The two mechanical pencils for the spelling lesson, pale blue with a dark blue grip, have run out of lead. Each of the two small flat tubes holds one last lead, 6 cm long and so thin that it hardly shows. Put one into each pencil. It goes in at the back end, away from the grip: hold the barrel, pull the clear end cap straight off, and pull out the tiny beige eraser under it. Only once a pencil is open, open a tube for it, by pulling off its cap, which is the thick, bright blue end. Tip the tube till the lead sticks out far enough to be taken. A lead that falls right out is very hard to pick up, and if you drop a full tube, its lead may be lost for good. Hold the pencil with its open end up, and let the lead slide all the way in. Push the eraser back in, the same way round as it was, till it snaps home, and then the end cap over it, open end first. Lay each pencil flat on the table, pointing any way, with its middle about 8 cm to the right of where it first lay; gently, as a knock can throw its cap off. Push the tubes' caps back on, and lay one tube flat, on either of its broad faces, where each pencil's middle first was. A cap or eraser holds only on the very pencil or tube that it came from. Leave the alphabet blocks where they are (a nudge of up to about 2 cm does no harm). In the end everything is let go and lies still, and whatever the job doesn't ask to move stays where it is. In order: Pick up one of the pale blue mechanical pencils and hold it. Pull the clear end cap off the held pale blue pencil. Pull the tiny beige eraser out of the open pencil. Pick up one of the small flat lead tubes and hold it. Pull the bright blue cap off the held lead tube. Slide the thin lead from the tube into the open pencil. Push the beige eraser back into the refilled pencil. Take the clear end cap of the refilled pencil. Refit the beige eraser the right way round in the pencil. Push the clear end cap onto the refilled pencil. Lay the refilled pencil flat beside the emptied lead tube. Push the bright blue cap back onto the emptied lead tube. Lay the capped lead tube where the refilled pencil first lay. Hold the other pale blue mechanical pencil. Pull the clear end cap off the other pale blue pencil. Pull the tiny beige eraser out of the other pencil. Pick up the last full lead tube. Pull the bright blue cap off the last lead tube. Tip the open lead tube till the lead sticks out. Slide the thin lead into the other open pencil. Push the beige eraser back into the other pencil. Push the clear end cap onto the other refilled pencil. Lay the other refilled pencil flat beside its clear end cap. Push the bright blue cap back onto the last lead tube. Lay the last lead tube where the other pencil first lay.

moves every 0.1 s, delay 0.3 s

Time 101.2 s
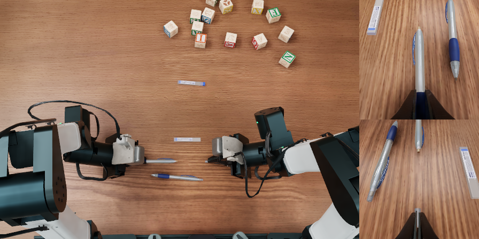C573 R519725291417556498499503600004 L478723290580560501502499400013

R473486513507501464500
R470484522511502463500
R471484526513503470500
R472487526512504476500
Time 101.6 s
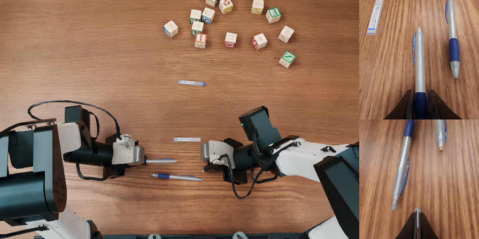C573 R516724284432573488496513599004 L478723290580560501502499400017

R482497521509504485500
R487501516507504493500
R493502512504503497500
R492500509503502500500
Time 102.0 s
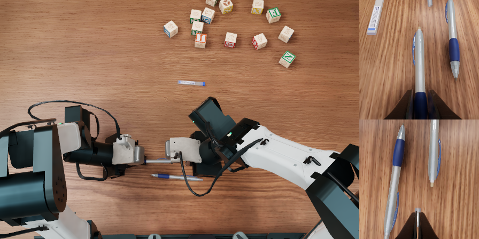C573 R505720288458591492495506600004 L478723290580560501502499400017

R492497509503501501500
R493495507503501501500
R494495507503501501500
R494494507503500501500
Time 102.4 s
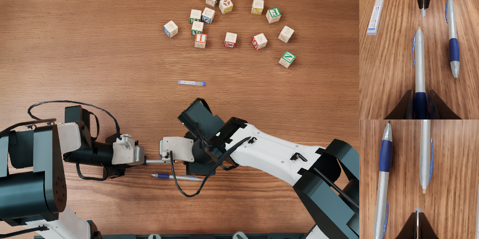C573 R504722289463593495498504600004 L478723290580560501502499400017

R494494507
R494494507
R495496505
R497498503
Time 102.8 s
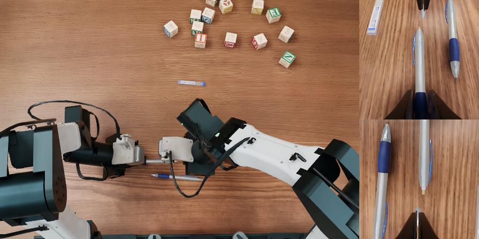C573 R504722289464593496498504600004 L478723290580560501502499400017

R499499502
hold
hold
hold
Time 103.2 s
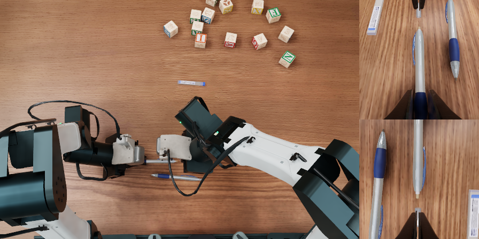C573 R503721291463593497498502600004 L478723290580560501502499400017

R499500501
R498501500
R497501500500501500500
R497501499
R497502499
R497502499
R498501499
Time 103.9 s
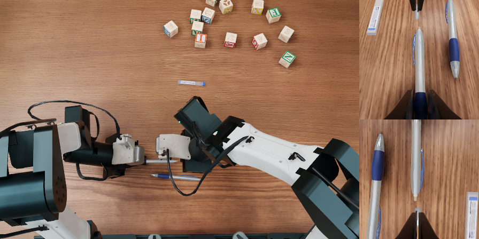C573 R502721291463593498498501600004 L478723290580560501502499400017

hold
hold
hold
R499500499
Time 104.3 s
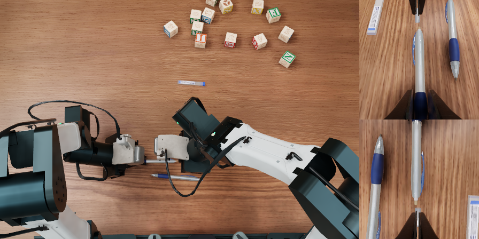C573 R501722291463593498498501600004 L478723290580560501502499400017

R499501499
R499502499
R499503499
R500503498
R500503498
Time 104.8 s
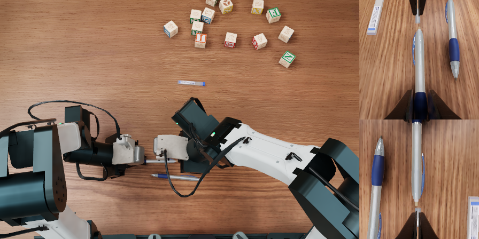C573 R501721291463593498499501600004 L478723290580560501502499400017

R501502498
R501502498
R502502498
R502502498
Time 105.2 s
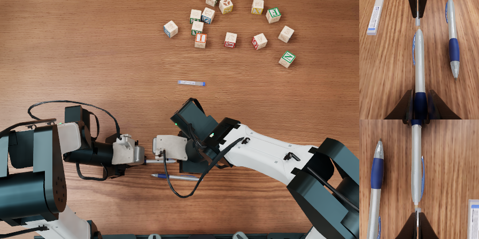C573 R500722291462593498499501600004 L478723290580560501502499400017

R502502498
R502502498
R502502498
R502502498
R502502498
R502502499
R502502499
R502502498
R502502498
R502502499
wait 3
R500502500
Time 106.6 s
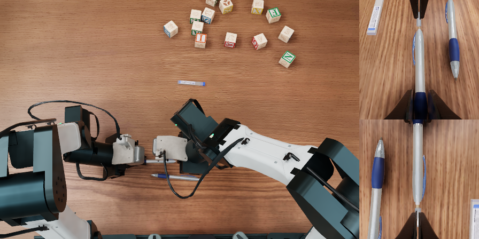C573 R500722291463593498499501600004 L478723290580560501502499400017

R500502500
R500503499
R500504499
R500503499
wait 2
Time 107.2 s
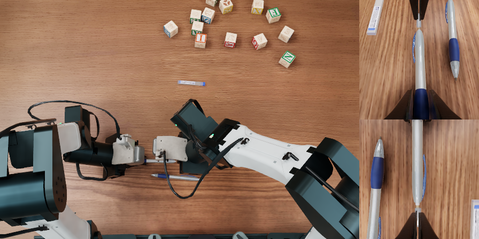C573 R500723291462593498499501600004 L478723290580560501502499400017

hold
hold
hold
hold
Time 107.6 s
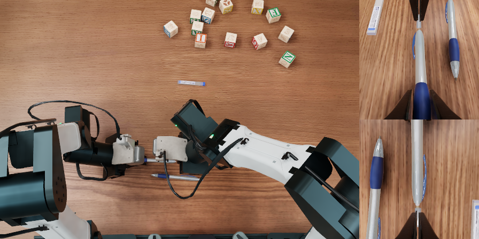C573 R500723291462593498499501600004 L478723290580560501502499400017

R500500499
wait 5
R499499499
hold
hold
R499498500
R499498500
R499498500
R499498500
R499498500
R498498500
R498498500
R498497501
R498498501
R498497501 L500500500500500500495
R498498501 L500500500500500500495
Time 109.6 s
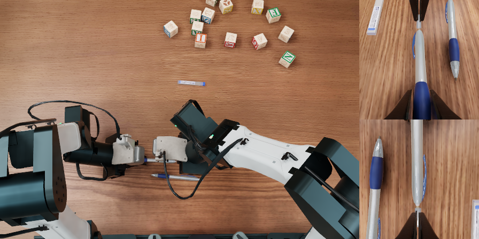C573 R500723291463593499499501600004 L478723290580560501502499400017

R498497501 L500500500500500500495
R498498501 L500500500500500500495
R498498501 L500500500500500500495
R498498501 L500500500500500500495
R498498501 L500500500500500500495
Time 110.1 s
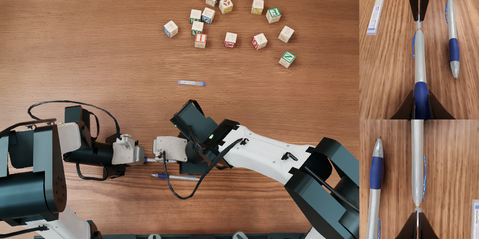C573 R500723291463593499499501600004 L478723290580560501502499400011

R498498500 L500500500500500500495
L500500500500500500509
hold
hold
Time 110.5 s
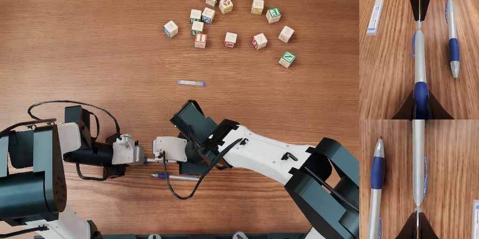C573 R500723290463593498499501600004 L478723290580560501502499400010

hold
R498499501
R497498501
R496498501500500504500
R496498502500500507500
R496498503500500513500
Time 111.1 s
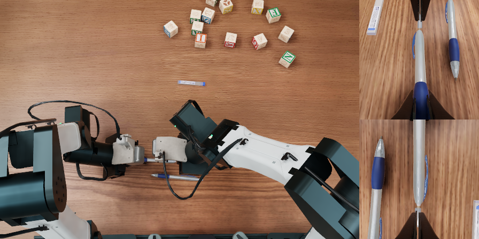C573 R500723290463593498499501600004 L478723290580560501502499400010

R496497502500500519500
R496497501501499522500
R497497500500499522500
R497496500500498523500
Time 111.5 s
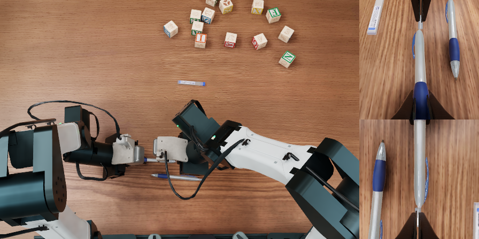C573 R500723290457590498499502600004 L478723290580560501502499400010

R497496499500498523500
R497496497500498522500
R497497497499498522500 L502500499
R499499494497498518500 L503499499
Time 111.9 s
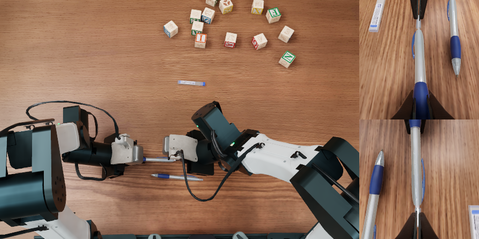C573 R499723291440580500500501600004 L477723290580561502503499400010

R501499489494496516500 L503499499
R501498488494496512500 L503499499
R501497489495497509500 L503499499
R501497490496497505500 L503499499
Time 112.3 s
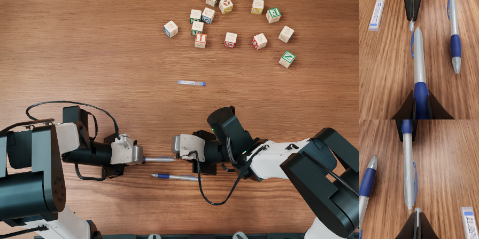C573 R499724293424564503502497600004 L477724290579561502503499400010

R501497491497497504500 L502499499
R500496492497497504500 L502499500
R500496492497497504500 L502499500
R499496493498497503500
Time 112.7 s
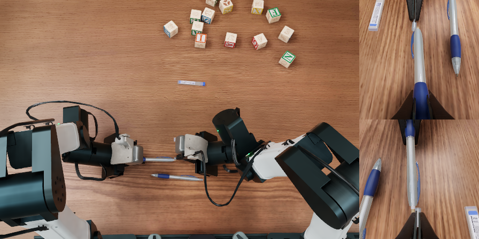C573 R499725292420560502502500600004 L477724290579561502503499400010

R499497494499497503500
R498497496
R498497498
R498497499
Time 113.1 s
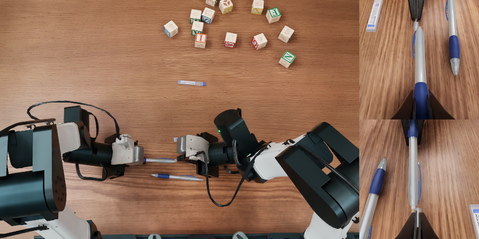C573 R499725291419559499501502600004 L477724290579561501502498400010

R498497500
R498497500
R500497500
R502497500
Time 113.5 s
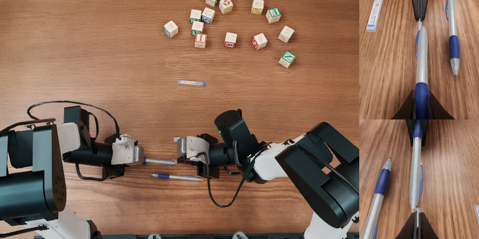C573 R499724290418558498500503600004 L477724290579561501502498400010

R506496500
R509496500
R514496500
R519497500 L498500501
R524498500503500498500 L497501502
R527499502503501498500 L497502501
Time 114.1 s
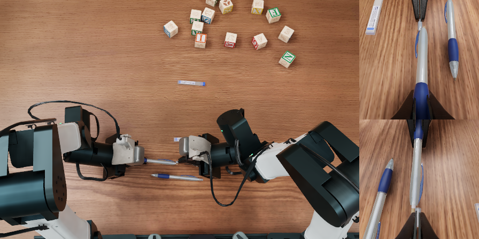C573 R500724290417556496499505600004 L478723289580560500502498400010

R527499508505502497500 L497501501
R526500509506503497500 L498501501
R520501509507503497500 L498501501
R515504508506503496500 L498501501500500502514
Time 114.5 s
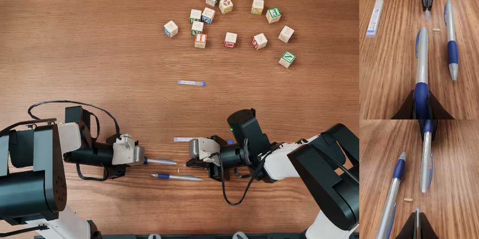C573 R506723288416554493496508600004 L478723289581559500502498400010

R513507508505503496500 L498501501500500502508
R512509508504504495514
R511511507504504495500
R510512507503504494512 L500499502
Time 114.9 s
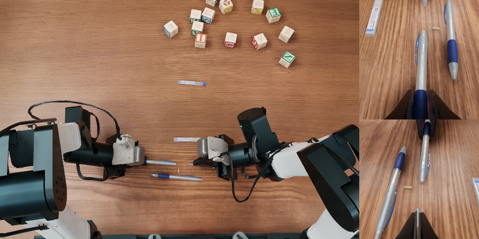C573 R509722288415553493496506600004 L478723289580560500502498400018

R510512506502504494505 L501499502501499500500
R511512506502505494500 L502499502
R510512506502505494500 L503499501500498500500
R511510506502505494500 L502499499
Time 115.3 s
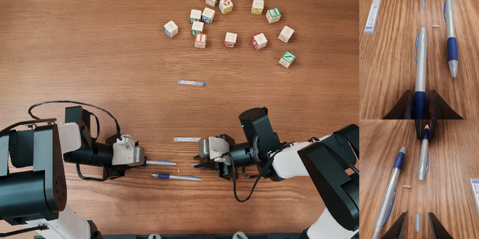C573 R510722288415552494495504600020 L478724289580561500502498400019

R511508506501504494500 L503499497
R512505506501504494500 L503499496
R511501508503504495500 L503499496
R509497510505503496500 L503499496
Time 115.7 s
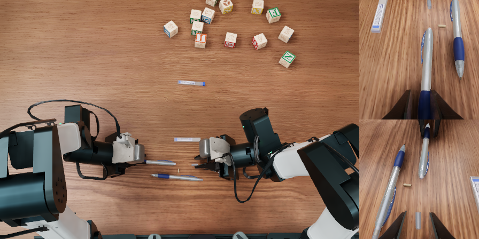C573 R510722288415552494496504600021 L478724291579561502504499400019

R507496510506503497500 L502499497
R506498510506503497500 L501500498
R505499509505503497500
R505499509505503497500
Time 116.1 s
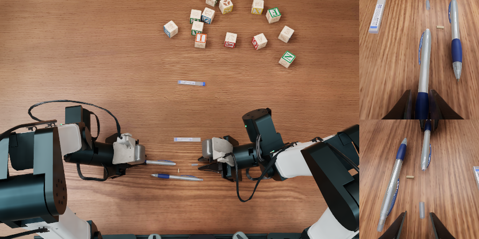C573 R512723288416554493497508600021 L478723290579561502504498400019

R505499509504503497500
R505499509504503497500
R504501507504503497500
R503502505503502497500
R502502503
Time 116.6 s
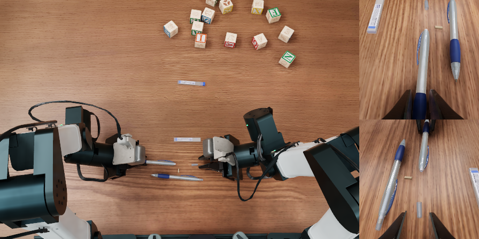C573 R513722289416554495497506600021 L478724290579561502504498400019

R501502502
hold
hold
hold
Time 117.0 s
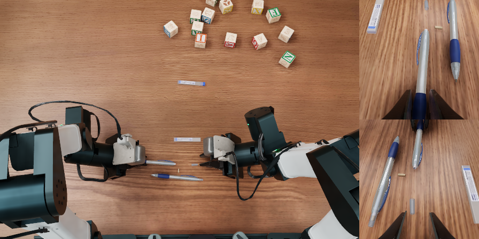C573 R514722290417556498499503600021 L478724290579561502504498400019

hold
R498501498499499500500
R496502498499498500500
R493502497500497501500
R490503497500496501500
R488504496500496501500
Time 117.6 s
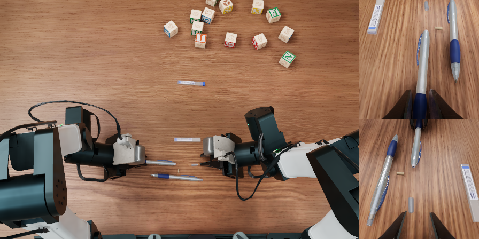C573 R514722290418556498499502600021 L478723290580561502504498400019

R489504497499496500500
R490504499499497500500
R491504500
R493505500
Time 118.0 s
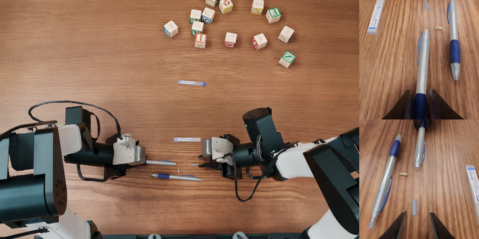C573 R513723289418556497497502600021 L478723290580561502504498400019

R493505501
R494504501
R494502501
R494501501
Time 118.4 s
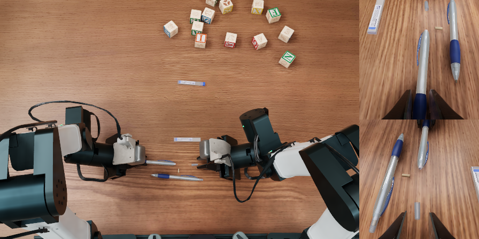C573 R512724289418557495496503600021 L478723290580561502504498400019

R494501501
R494501501
R495501501
R497500501
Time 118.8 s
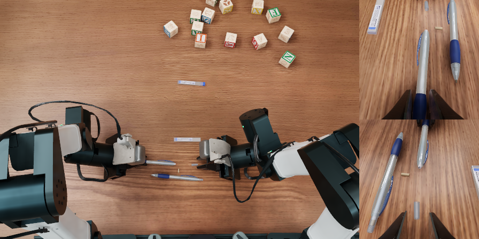C573 R512724289418557495496503600021 L478723290580561502504498400019

hold
hold
hold
R499499500
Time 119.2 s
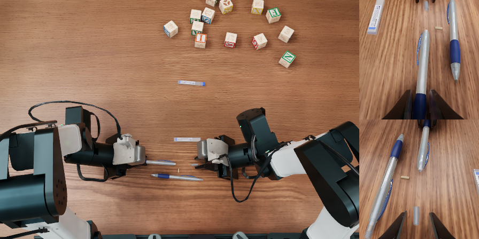C573 R510725289418556494495503600021 L478723290580561502504498400019

R499498499
R499498499
R499499499
R499500500
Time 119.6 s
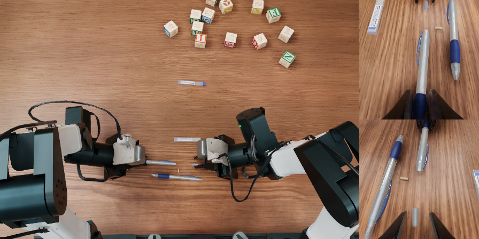C573 R510725289418556494495503600021 L478723290580561502504498400019

R500501500
hold
hold
R500500500500499500495
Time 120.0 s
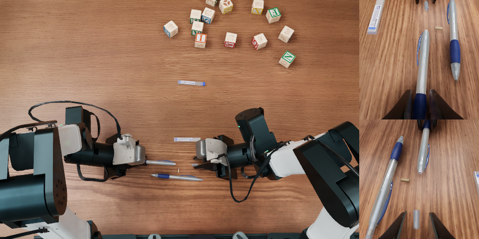C573 R510725289418556494495503600021 L478723290580561502504498400019

R500500499500499500495
R500500500500500500495
R501501499500500500495
R501501499500500500495
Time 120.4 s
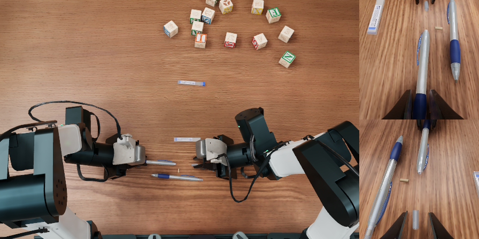C573 R510725289418556494495503600020 L478723290580561502504498400019

R501501498500500500495
R501500499500500500495
R501500499500500500495
R501500499500500500495
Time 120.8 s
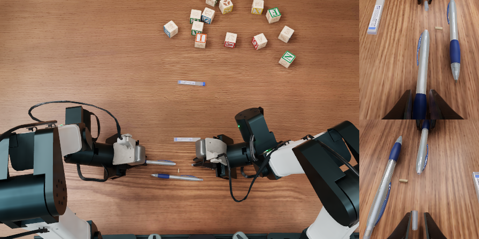C573 R510725289418556494495503600011 L478723290580561502504498400019

hold
hold
hold
R501500499500500500508
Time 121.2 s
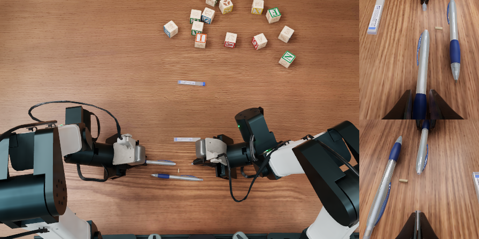C573 R510725289418556494495503600004 L478723290580561502504498400019

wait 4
R502498498499501497500
R503496497497502494500
R501494499498505481500
R496492503501507470500
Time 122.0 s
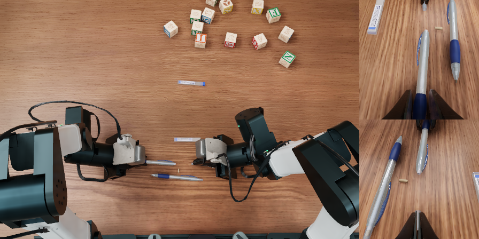C573 R510725289418556494495503600004 L478723290580561502504498400019

R489488512506508465500
R486485522510511464500
R483484527512511470500
R481484527512510476500
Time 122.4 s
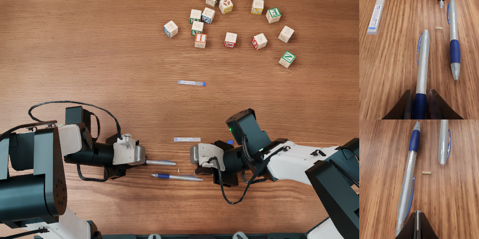C573 R511724282433573487496514599004 L478723290580561502504498400019

R483490524510508487500
R485499519507506494500
R491503512504505497500
R489501510503503499500
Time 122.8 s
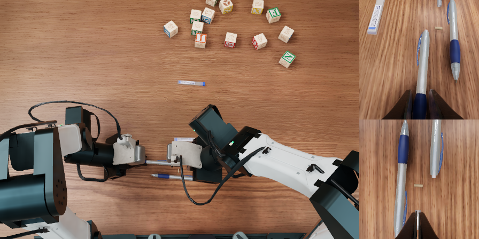C573 R507720285457590494502508600004 L478723290580561502504498400019

R489497509503502500500
R490496509502502501500
R491495509502502501500
R491495509502502501500
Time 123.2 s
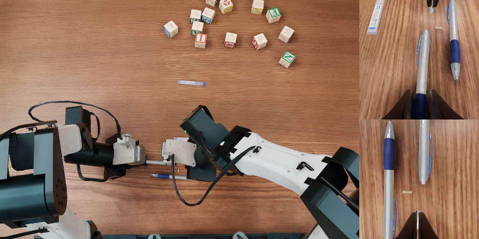C573 R505722287463593499506504600004 L478723290580561502504498400019

R490495509502501501500
R491495508502501501500
R493496506
R497498503
R498499501
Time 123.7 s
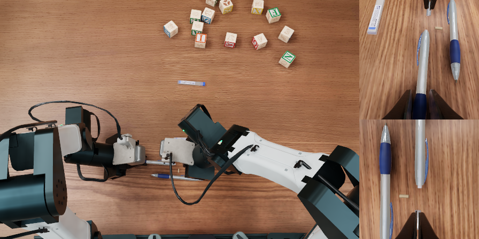C573 R504722288463593500507503600004 L478723290580561502504498400019

hold
hold
hold
hold
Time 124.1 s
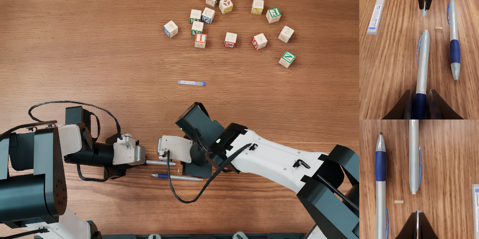C573 R503721289462593501507502600004 L478723290580561502504498400019

R503499501501498508500 L500500500500500500495
R506497502502496516500 L500500500500500500495
R523500497500493526500 L500500500500500500495
R537498493500490532500 L500500500500500500495
R542498488499489535500 L500500500500500500495
R540498483499487535500 L500500500500500500495
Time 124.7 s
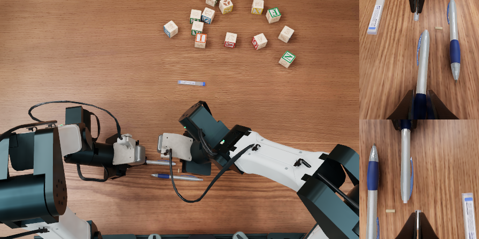C573 R502721292452588505507499600004 L478723290580561502504498400014

R529500480497488528500 L500500500500500500495
R519505478496489520500 L500500500500500500495
R508504479497491512500 L500500500500500500509
R504504482498494508500
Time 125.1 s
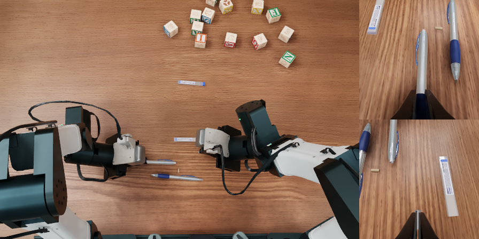C573 R514722296428569507508497600004 L478723290580561502504498400010

R503502485498496505500
R505503486497498503500
R505502488497498502518
R505502489497499502518
